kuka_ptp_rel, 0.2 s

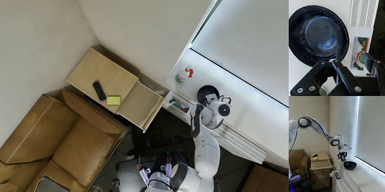R joints -38 29 -5 -106 7 146 -95, 516 -468 184, 14 -13 -98, -71 67 -19, 50. Camera 491 28 1373, 15 -4 -99, -19 -98 1

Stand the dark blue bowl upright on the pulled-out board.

PTP_REL {A1 -0.66, A2 3.45, A3 0.44, A4 1.32, A5 0.35, A6 2.35, A7 -0.61}
GRIP(46.2)
